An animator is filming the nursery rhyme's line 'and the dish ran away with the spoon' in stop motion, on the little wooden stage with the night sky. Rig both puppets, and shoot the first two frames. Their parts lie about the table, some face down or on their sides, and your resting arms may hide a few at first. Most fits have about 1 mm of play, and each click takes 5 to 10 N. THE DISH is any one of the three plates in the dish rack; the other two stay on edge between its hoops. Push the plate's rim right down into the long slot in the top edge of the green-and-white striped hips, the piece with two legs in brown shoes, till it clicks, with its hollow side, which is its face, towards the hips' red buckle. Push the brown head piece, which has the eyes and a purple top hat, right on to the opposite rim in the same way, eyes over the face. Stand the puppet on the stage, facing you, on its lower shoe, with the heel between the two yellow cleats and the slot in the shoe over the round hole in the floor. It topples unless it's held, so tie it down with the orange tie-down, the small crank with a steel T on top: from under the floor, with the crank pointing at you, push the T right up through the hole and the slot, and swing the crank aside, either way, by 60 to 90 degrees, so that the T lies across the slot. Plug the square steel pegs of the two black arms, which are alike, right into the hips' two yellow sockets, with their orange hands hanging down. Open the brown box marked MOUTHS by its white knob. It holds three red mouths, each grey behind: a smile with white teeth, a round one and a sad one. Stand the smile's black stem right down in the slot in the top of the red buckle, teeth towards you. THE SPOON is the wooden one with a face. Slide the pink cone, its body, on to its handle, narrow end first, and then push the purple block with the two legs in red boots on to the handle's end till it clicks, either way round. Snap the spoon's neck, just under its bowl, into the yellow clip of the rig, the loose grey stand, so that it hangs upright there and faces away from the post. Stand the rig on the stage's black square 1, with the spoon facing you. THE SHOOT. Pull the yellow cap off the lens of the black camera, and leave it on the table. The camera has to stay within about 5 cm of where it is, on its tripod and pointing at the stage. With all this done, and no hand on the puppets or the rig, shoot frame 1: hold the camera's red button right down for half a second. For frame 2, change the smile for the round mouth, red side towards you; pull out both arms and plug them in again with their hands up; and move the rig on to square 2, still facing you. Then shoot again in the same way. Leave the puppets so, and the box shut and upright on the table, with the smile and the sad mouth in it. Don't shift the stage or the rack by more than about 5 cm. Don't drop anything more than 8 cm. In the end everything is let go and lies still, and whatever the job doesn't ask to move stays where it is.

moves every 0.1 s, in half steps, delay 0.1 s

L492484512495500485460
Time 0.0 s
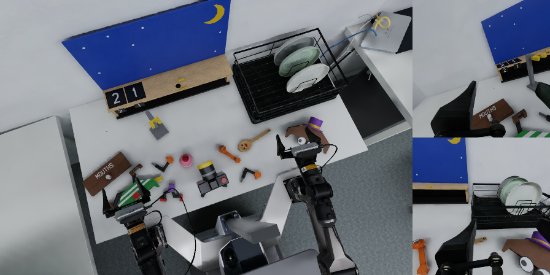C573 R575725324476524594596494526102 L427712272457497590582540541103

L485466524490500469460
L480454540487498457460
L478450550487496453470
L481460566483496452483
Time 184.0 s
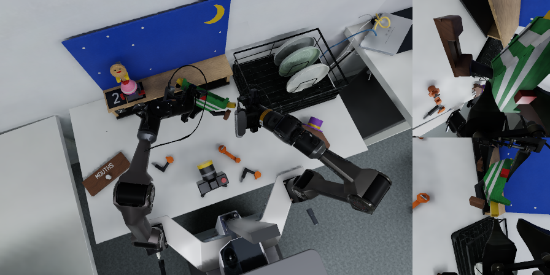C573 R524702341454565560489428569034 L494717351566559547526424560058

L509472510506496494490
L507474509508496496490
L507474509508498496490
L507476509508498496490
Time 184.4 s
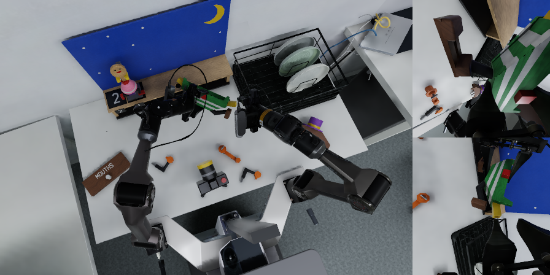C573 R524702341454565560489428569034 L494716351566558548524423559058

L505480504505498498490
L504488501
L500492500
L500494500
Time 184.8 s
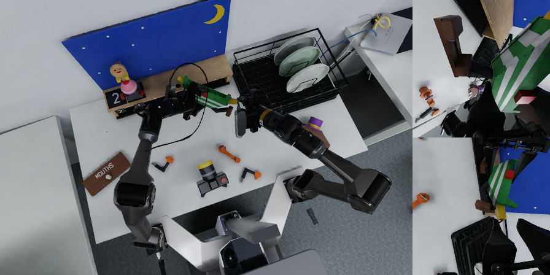C573 R524702341454565560489428569034 L495714352566556550523422558058

hold
hold
hold
hold
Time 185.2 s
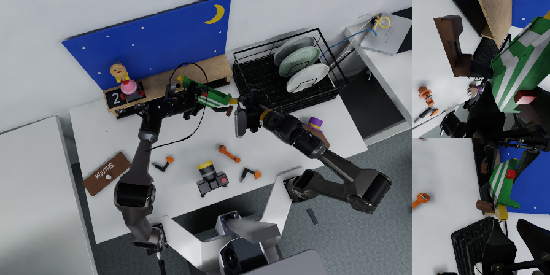C573 R524702341454565560489428569034 L495713352566556550522422558058

hold
R494508511
R489514519
R484516522
R484518522
R485516520
R487516519
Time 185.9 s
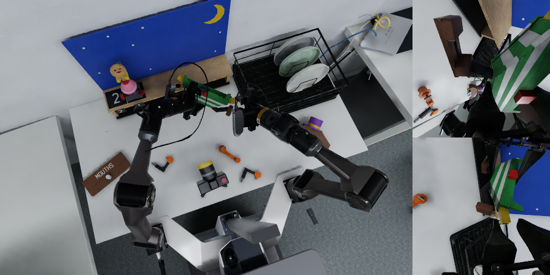C573 R522704343454565560488428569034 L495713352566556550522422558058

R489516519
R490516518
R490516518
R490516516
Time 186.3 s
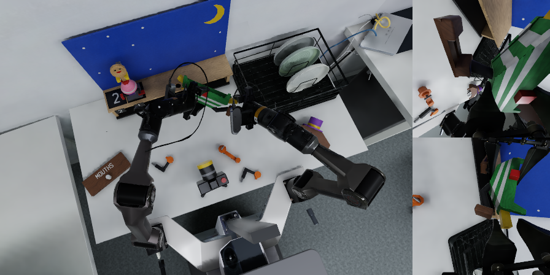C573 R521706345453565560488428569034 L495713352566556550522422558058

R495514513
R499510510
R499508508
R499508508
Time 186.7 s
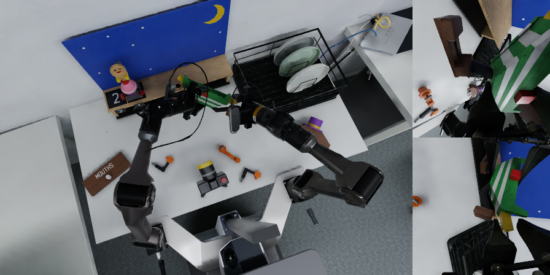C573 R520706346453565560489428569034 L495713352566556550522422558058

R500508506
R500508506
R499506502
R500504500
R501504498
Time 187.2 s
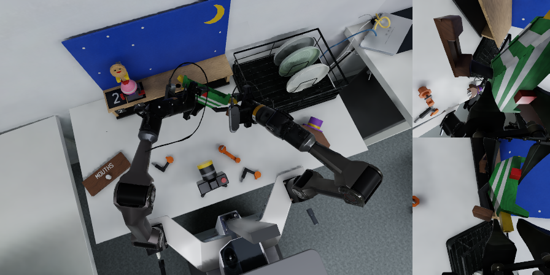C573 R520707347454565560489428569034 L495713352566556550522422558058

R501504498
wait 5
R500500500498498499466
R500500500498498499466
R500500500500500500480
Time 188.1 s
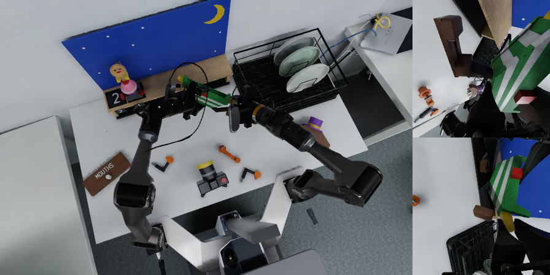C573 R520707346453565560489429569016 L495713352566556551522422558058

R500498500500500500485
R498498499500500500485
R500498500501500498485
hold
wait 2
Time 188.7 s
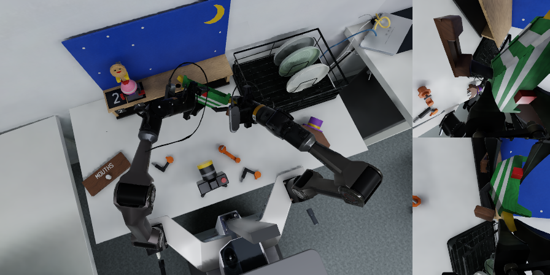C573 R520707346453565560489429569016 L495713352566556551522422558058

hold
L498502499500500500514
L500502500500500500514
L482488485500500500512
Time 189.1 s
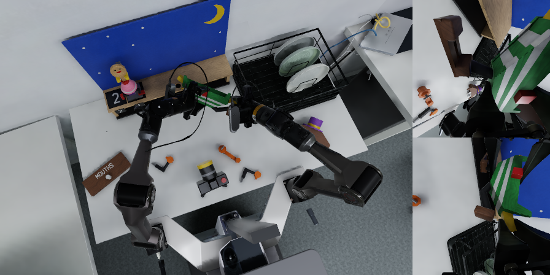C573 R521708346455567559488430570016 L495713352566556551523421557070

R496494501 L463476472
R515492493497510516490 L462480457498506506500
R534494487493522527490 L465492454500514513500
R549492481489530537490 L488522456501524522500
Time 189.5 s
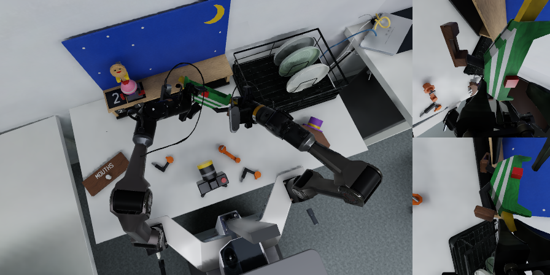C573 R522709346455567559490430571016 L492708348567555550525420554070

R555482483491534544490 L504550457500530530500
R554476485493536544490 L514564460500534532500
R554476485493536544490 L520568460501534534500
R554478485493536544490 L522568461501536534500
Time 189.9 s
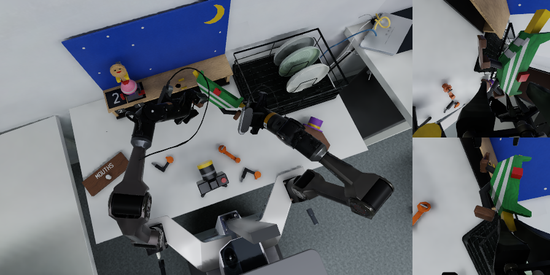C573 R532709342456563564519437575016 L492711342565563542548423542070

R554478485493536544490 L522572461499534534500
R555478483493536544490 L520574462499534534500
R555478483493536544490 L520574462499534534500
R555480483493536544490 L520574462499534534500
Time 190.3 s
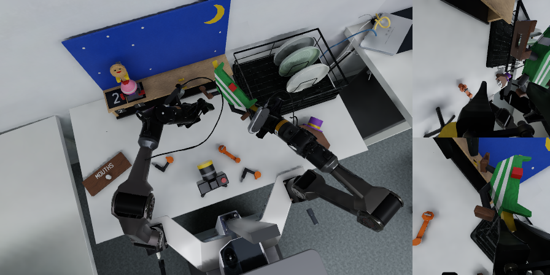C573 R541708339457558570546448572016 L497717336561572533568431526070

R557482484494534542490 L520574462499534534500
R559486483492534542490 L520574462499534534500
R559486483492534540490 L518574462498534535500
R558488480490536541490 L518574462500534536500
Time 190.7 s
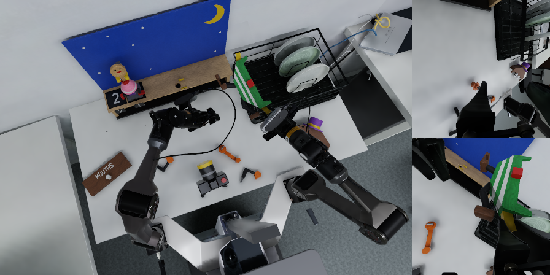C573 R549706337460553575566460564016 L500724332554580526581442509070

R558490480490536541490 L516574461500534536500
R560490481490536541490 L515574463500532536500
R560490481491536539490 L514572465501532534500
R556490479491534539490 L514570465503532535500
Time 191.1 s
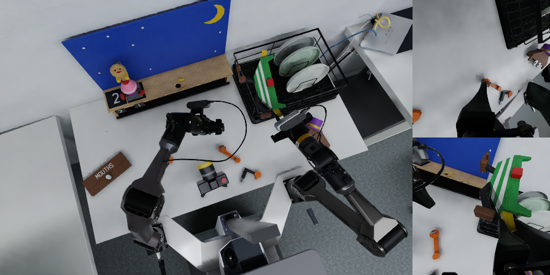C573 R560705333467551580586481548016 L505732325542589518590459487070

R554490479492534540490 L514570465503532535500
R537490485496522528490 L514568467505532535500
R515492493500510517490 L514568471505530535500
R503494499502502507490 L507554481504518525500
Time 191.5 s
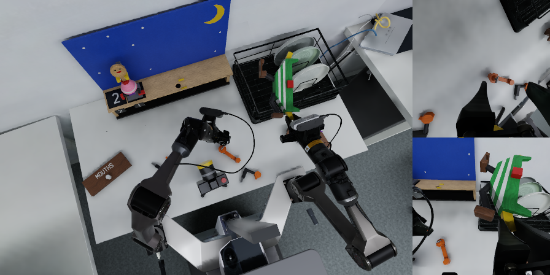C573 R567704330472549582594498534016 L508739319530594514591476466070

R498492499505498504490 L506550483503516522500
R500492500505500504490 L505548485503516522500
R500490500505500504490 L506548483503518522500
R499490502505500504490 L502542488500512517500
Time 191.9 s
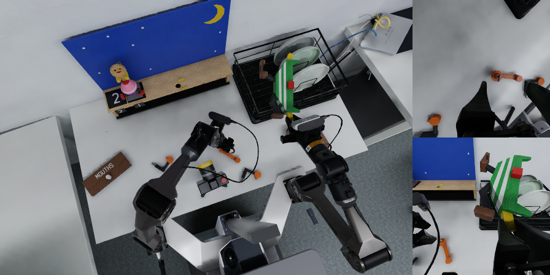C573 R567704330471549582594498534016 L510743317523596514589486456070

R499492502 L500538489501508515500
R499494502 L499536491502506513500
R499496502 L500536489501506515500
L501538490501506515500
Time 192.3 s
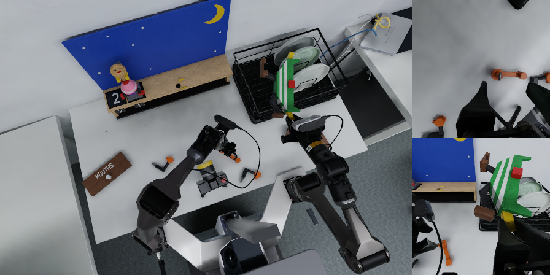C573 R567703330470548583594499534016 L512746315518597515585492449070

L501538490499506515500
L500536489500506513500
L496532492499502510500
L495526496499500508500
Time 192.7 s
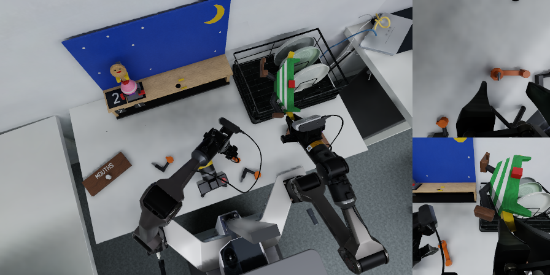C573 R567703330470547583594499534016 L513748313513598515582498443070

L494524500498496506500
L494524500499496504500
L494522500497496503500
L494522500497496503500
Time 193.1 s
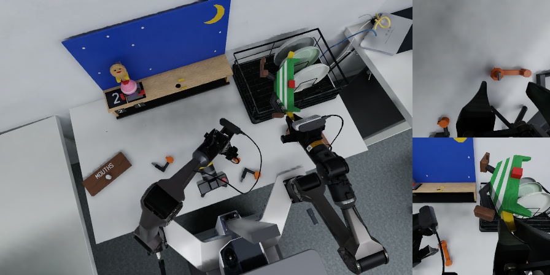C573 R567703330470547583594499534016 L513749313512598516582499442070

L494518500497496503500
L494512500
L496506501
hold
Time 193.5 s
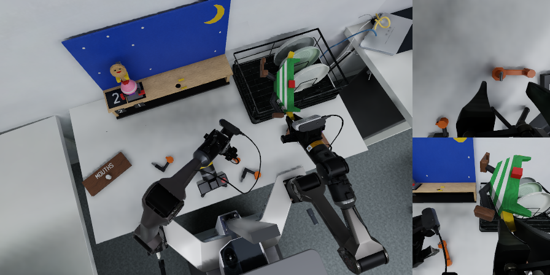C573 R567703330470547583594499534016 L512751313511598514582500443070

hold
hold
L502520505500500500486
L504536508502500501486
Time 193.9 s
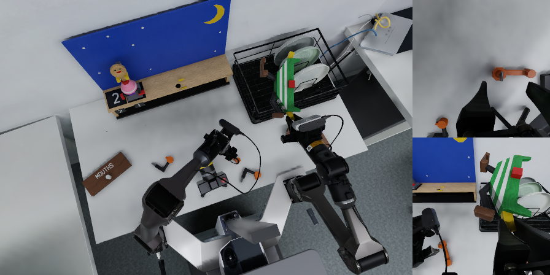C573 R567703330470547583594499534016 L512751313511598515582500443067

L504538508502500501492
L504536508
L504530508
L504524506
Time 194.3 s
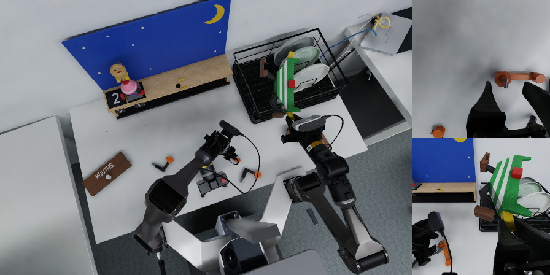C573 R567703330470547583594499534016 L513758314510598515582500443057

L502522505
L503516503
L503514503
L501516503
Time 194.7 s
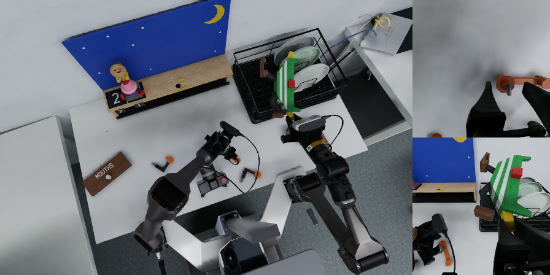C573 R567703330470547583594499534016 L513761315510598515582500443057

L501516503
L501514503
L502508501
hold
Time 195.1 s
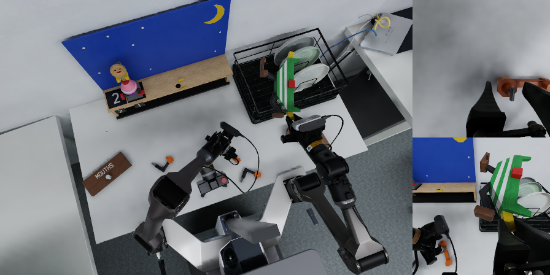C573 R567703330470547583594499534016 L513763315510598515582500443057

hold
hold
L500500500500500500460
L500500500500500500460
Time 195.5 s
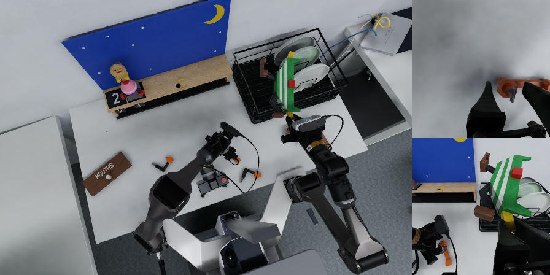C573 R567703330470547583594499534016 L513764315510598515582500443050

L500500500500500500460
L500500500500500500469
L500500500500500500469
L500500500500500500469
